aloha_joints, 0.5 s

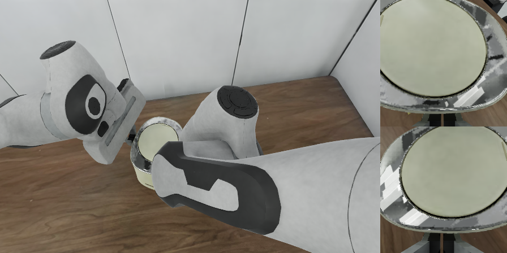R joints 20 -8 8 -151 31 157 -13, 417 -32 162, 16 29 -94, 86 -51 -1, 3. L joints 52 16 -66 -128 -5 129 154, 492 93 163, -17 -28 -94, -87 50 1, 2. Camera 134 3 752, 53 -9 -84, -18 -98 0
[0.905, 0.274, -1.151, -2.236, -0.095, 2.247, 2.694, 0.03, 0.357, -0.132, 0.136, -2.636, 0.534, 2.745, -0.235, 0.03]

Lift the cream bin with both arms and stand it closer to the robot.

[0.998, 0.310, -1.263, -2.348, -0.064, 2.354, 2.666, 0.00, 0.399, -0.126, 0.146, -2.703, 0.635, 2.827, -0.294, 0.00]
